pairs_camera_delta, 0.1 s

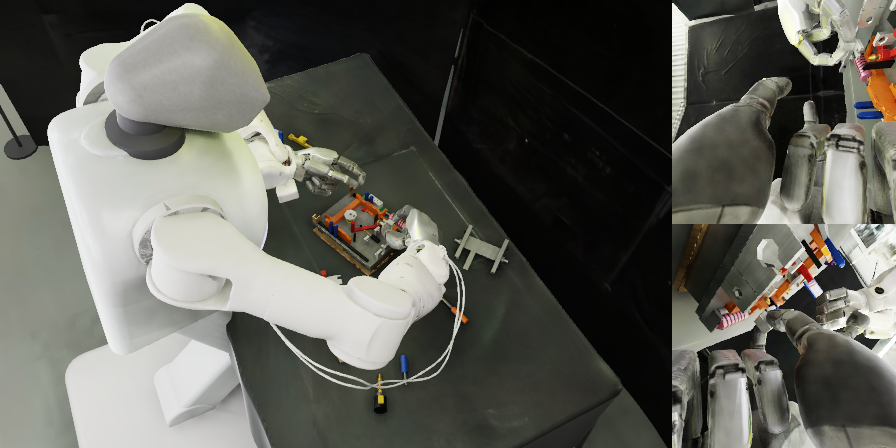R 123 -2 1432, -51 -7 86, -75 53 -40, 8, tips -44 -87 193, -42 -101 193, -27 -77 97, -8 -80 92, 11 -86 81. L 48 -92 1413, 80 54 -26, 40 -16 90, 27, tips -48 75 195, -48 111 194, -27 78 98, -5 79 94, 13 85 84. Camera 1223, 1 -61 -80

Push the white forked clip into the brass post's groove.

R: position x=+1 y=+2 z=+3 rotation rx=+0.0 ry=+0.1 rz=+0.1 grip=-8 | L: position x=+0 y=+0 z=+0 rotation rx=+0.0 ry=-0.1 rz=+0.0 grip=+3 thumb thumb_x=+0 thumb_y=+1 thumb_z=+0 index index_x=+0 index_y=-1 index_z=+0
